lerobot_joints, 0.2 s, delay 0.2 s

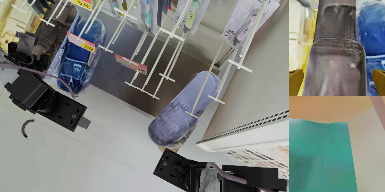R joints -65 91 94 -59 -47 -47, 267 -514 797, 83 -2 -56, -4 -100 -2, 94. L joints 78 170 48 47 37 66, 149 458 227, 63 7 -77, 12 -99 0, 93. Camera -11 -84 1477, 16 8 -98, 46 -89 0
{"right_j1.pos": -65.0, "right_j2.pos": 91.3, "right_j3.pos": 93.6, "right_j4.pos": -59.3, "right_j5.pos": -47.4, "right_j6.pos": -46.9, "right_grip.pos": 100, "left_j1.pos": 78.1, "left_j2.pos": 169.6, "left_j3.pos": 47.6, "left_j4.pos": 46.7, "left_j5.pos": 37.4, "left_j6.pos": 65.6, "left_grip.pos": 99}

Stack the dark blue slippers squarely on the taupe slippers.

{"right_j1.pos": -65.0, "right_j2.pos": 91.3, "right_j3.pos": 93.6, "right_j4.pos": -59.3, "right_j5.pos": -47.4, "right_j6.pos": -46.9, "right_grip.pos": 100, "left_j1.pos": 78.5, "left_j2.pos": 169.7, "left_j3.pos": 47.3, "left_j4.pos": 46.8, "left_j5.pos": 37.5, "left_j6.pos": 66.1, "left_grip.pos": 100}
